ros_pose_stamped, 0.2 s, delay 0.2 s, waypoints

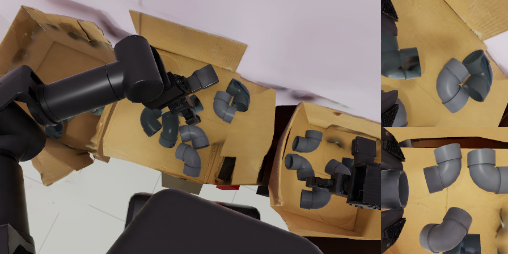R 218 -387 33, 1 1 -100, -17 -99 -1, 58. L 436 59 91, 26 -24 -93, -86 -50 -11, 82. Camera 161 28 864, 24 3 -97, 11 -99 0
right_pose: {position: {x: 0.2178, y: -0.3871, z: 0.0327}, orientation: {x: -0.996, y: 0.086, z: -0.006, w: 0.005}}
right_gripper: {position: 0.0576}
left_pose: {position: {x: 0.4360, y: 0.0585, z: 0.0912}, orientation: {x: 0.849, y: -0.496, z: 0.177, w: 0.040}}
left_gripper: {position: 0.0822}

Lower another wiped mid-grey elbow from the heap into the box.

right_pose: {position: {x: 0.2137, y: -0.3876, z: -0.0248}, orientation: {x: -0.996, y: 0.088, z: -0.001, w: 0.004}}
right_gripper: {position: 0.0169}
left_pose: {position: {x: 0.4494, y: 0.0457, z: 0.0349}, orientation: {x: 0.849, y: -0.497, z: 0.175, w: 0.038}}
left_gripper: {position: 0.0824}
